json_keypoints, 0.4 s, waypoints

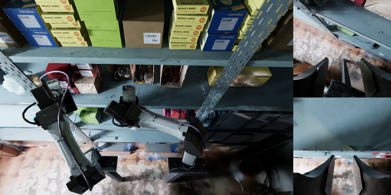R 259 65 398, 87 -2 -50, 0 -100 3, 35. L 201 369 472, 67 30 -68, 41 -91 1, 59. Camera -163 -20 1143, 54 1 -84, 2 -100 1
{"right": {"points": [155.0, 67.0, 457.5, 259.2, 92.1, 397.0, 259.1, 37.6, 398.8]}, "left": {"points": [120.8, 333.4, 554.0, 217.1, 332.7, 472.3, 184.7, 404.9, 471.8]}}

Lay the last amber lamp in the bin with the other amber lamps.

{"right": {"points": [112.3, 86.9, 360.3, 224.1, 116.3, 315.3, 222.5, 53.4, 314.3]}, "left": {"points": [120.8, 333.2, 554.2, 217.2, 332.4, 472.5, 184.7, 404.8, 471.9]}}
